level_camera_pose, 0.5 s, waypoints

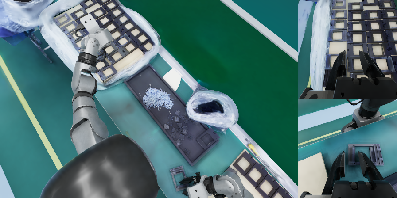R 133 652 -141, -68 70 -21, -29 1 96, 32. L -239 564 470, -44 71 55, 78 1 62, 32. Camera 663, 0 95 31, 100 0 0
R533663215432570479471501596032 L440641368456571555578501562032

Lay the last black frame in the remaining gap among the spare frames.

R533663215432570479471500596000 L440641368456571555578501562031
